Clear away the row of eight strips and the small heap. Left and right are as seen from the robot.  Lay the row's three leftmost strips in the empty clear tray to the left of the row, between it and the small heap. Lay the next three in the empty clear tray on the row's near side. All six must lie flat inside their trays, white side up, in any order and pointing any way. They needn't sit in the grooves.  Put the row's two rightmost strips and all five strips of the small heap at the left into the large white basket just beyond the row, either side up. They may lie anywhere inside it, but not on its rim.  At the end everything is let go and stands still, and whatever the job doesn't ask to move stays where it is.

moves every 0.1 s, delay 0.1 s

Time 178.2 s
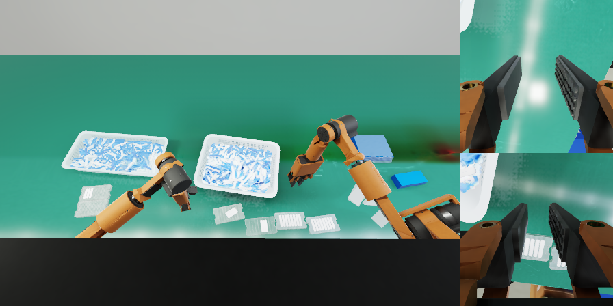C558 R568706346500600500598500520021e612637284 L461706324501600501520501402034e410645270 E500558

L497499496500498500500
L498499496
L498499496500499500500
L497499496500498500500
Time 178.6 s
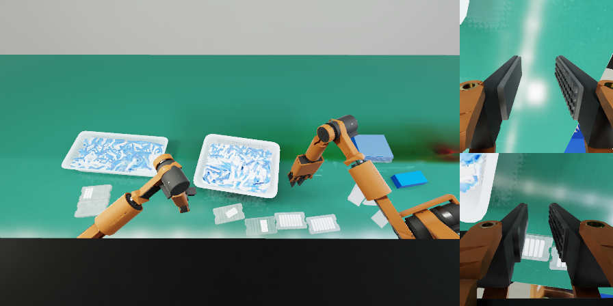C558 R568706346500600500598500520021e612637284 L460706322501600501522501402034e410645268 E500558

L498499497
hold
hold
hold
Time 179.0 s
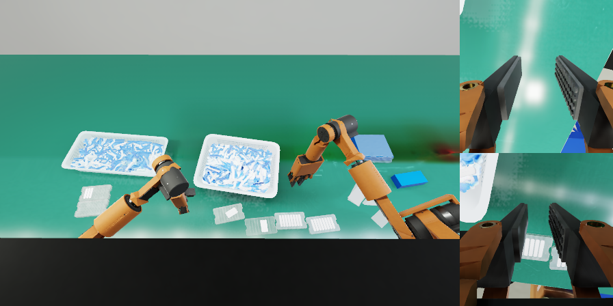C558 R568706346500600500598500520021e612637284 L460706322501600501524501403034e409646267 E500558

hold
hold
hold
hold
hold
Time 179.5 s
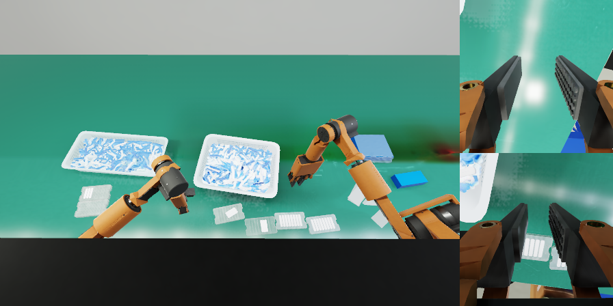C558 R568706346500600500598500520021e612637284 L459706321501600501524501403034e409646267 E500558

hold
hold
hold
hold
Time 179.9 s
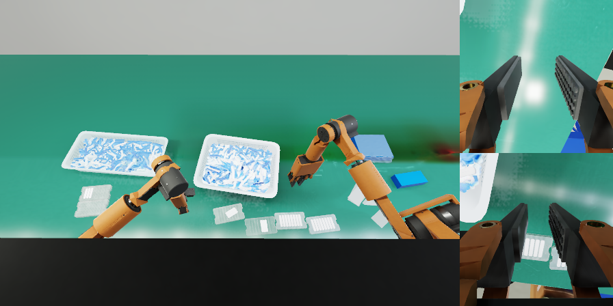C558 R568706346500600500598500520021e612637284 L459706321501600501524501403034e409646267 E500558

hold
hold
hold
hold
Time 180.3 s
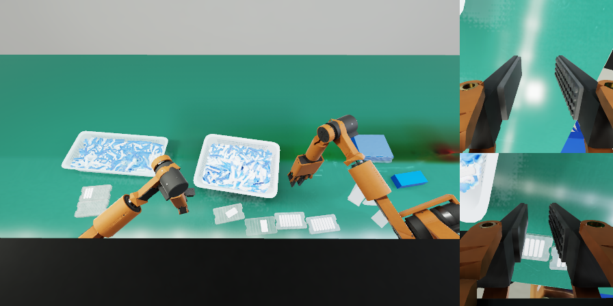C558 R568706346500600500598500520021e612637284 L459706321501600501524501403034e409646267 E500558

done
